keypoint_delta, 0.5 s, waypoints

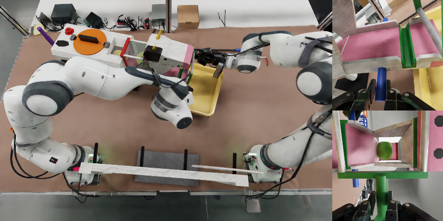R 140 770 627, -97 -2 22, 2 -100 -1, 21. L -6 849 469, -19 58 79, 83 52 -18, 18. Camera 1040, -2 94 35, 100 2 0

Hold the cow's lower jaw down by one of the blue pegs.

R467508517501482500500523501 L493525505480498498510516492
